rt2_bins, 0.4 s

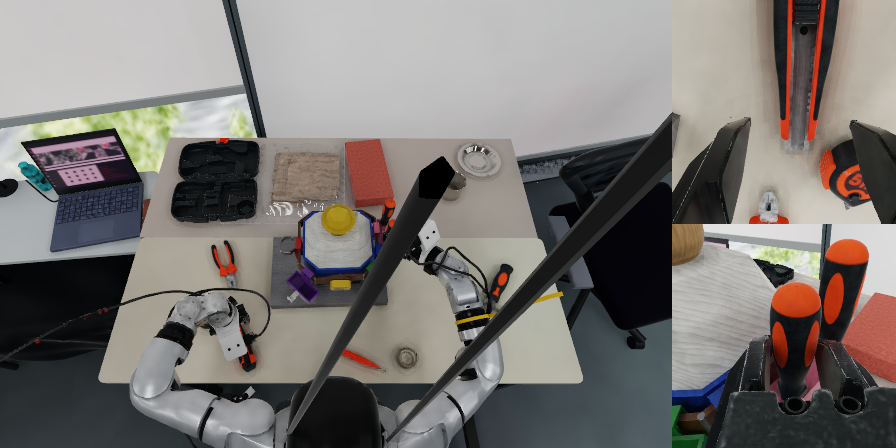R 419 -130 202, 66 72 -19, 73 -68 -5, 25. L 237 240 55, 1 -1 -100, -40 92 -1, 52. Camera -2 0 981, 49 -1 -87, -1 -100 0

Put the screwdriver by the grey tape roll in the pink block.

0 128 128 128 127 128 128 119 128 128 128 128 128 128 92
